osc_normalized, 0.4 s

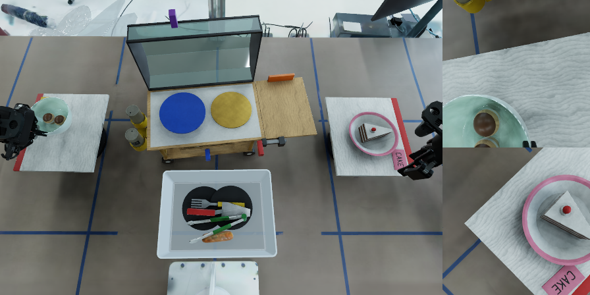R 344 -516 212, 0 0 -100, 68 -73 0, 56. L 467 478 184, 24 -5 -97, -95 17 -24, 4. Camera 177 -26 811, 35 -1 -94, -2 -100 0

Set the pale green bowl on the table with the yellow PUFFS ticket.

[0.000, 0.000, 0.000, 0.000, 0.000, 0.000, -0.29, 0.003, -0.002, -0.026, 0.000, 0.000, 0.000, 1.00]
